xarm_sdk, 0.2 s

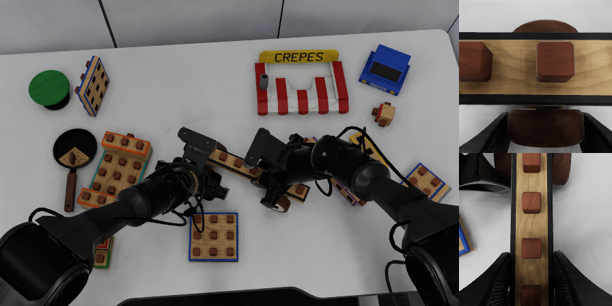R 355 -94 78, 24 46 -85, 88 -48 -1, 31. L 379 21 26, 43 -23 -87, -46 -89 0, 51. Camera 24 -13 940, 40 -2 -92, -6 -100 0
right.set_servo_cartesian([354.8, -93.6, 78.1, -179.6, -31.4, 61.4])
right.set_gripper_position(267)
left.set_servo_cartesian([379.3, 21.5, 25.8, 179.9, -29.3, -27.6])
left.set_gripper_position(436)

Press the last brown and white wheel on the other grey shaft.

right.set_servo_cartesian([357.1, -95.2, 74.4, -179.6, -31.4, 61.8])
right.set_gripper_position(0)
left.set_servo_cartesian([379.1, 21.5, 25.8, 180.0, -29.3, -27.7])
left.set_gripper_position(84)
